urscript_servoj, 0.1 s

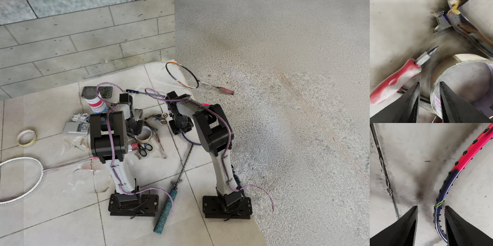R joints 30 123 86 -54 0 8, 339 6 17, -1 -1 -100, 37 -93 0, 33. L joints 8 106 60 -37 2 16, 334 234 17, 13 -2 -99, -14 -99 0, 24. Camera -176 -6 970, 51 0 -86, 2 -100 2
servoj([0.5297, 2.1410, 1.4982, -0.9387, 0.0005, 0.1457]) # right
rq_move(162) # right
servoj([0.1460, 1.8547, 1.0553, -0.6496, 0.0321, 0.2827]) # left
rq_move(187) # left

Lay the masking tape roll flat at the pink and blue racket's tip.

servoj([0.5472, 2.1468, 1.4999, -0.9335, 0.0014, 0.1626]) # right
rq_move(163) # right
servoj([0.1456, 1.8561, 1.0528, -0.6464, 0.0321, 0.2803]) # left
rq_move(255) # left
